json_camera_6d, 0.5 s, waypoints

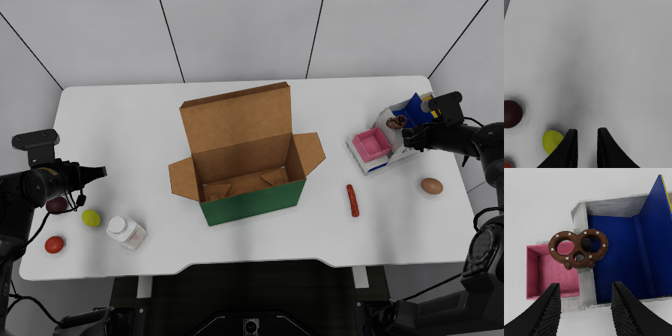R 387 -88 806, -20 -21 96, 96 -24 15, 35. L -369 14 711, -11 -10 99, 98 -19 9, 12. Camera 880, 0 -42 -91
{"right": {"position": [0.387, -0.088, 0.806], "rotation": [-0.201, -0.946, -0.255, 0.958, -0.244, 0.150], "gripper": 0.035}, "left": {"position": [-0.369, 0.014, 0.711], "rotation": [-0.176, -0.978, -0.114, 0.979, -0.186, 0.086], "gripper": 0.012}}

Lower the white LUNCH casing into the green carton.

{"right": {"position": [0.445, -0.148, 0.806], "rotation": [-0.198, -0.837, -0.509, 0.940, -0.310, 0.144], "gripper": 0.036}, "left": {"position": [-0.369, 0.014, 0.711], "rotation": [-0.176, -0.978, -0.114, 0.979, -0.186, 0.085], "gripper": 0.012}}
